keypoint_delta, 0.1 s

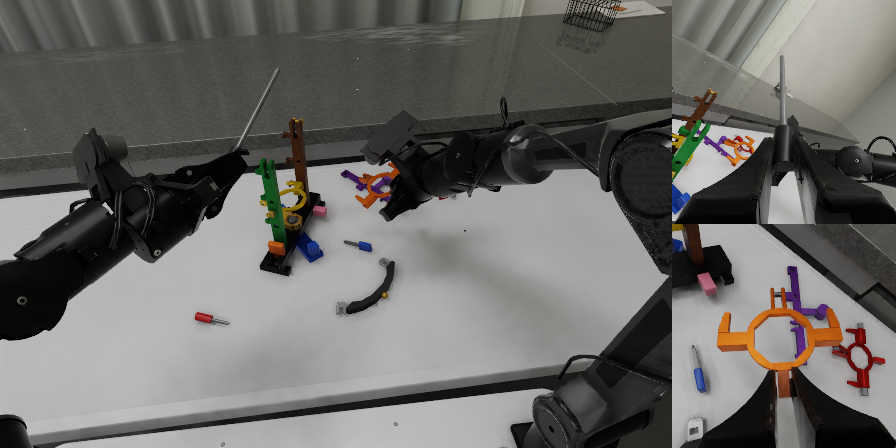R 85 476 562, -26 75 60, 70 -29 66, 7. L -126 288 388, 56 0 83, 65 -62 -45, 15. Camera 582, -3 70 72, 100 4 0

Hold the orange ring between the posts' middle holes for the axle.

R486489505488503485474508480 L507532494488536509503515494
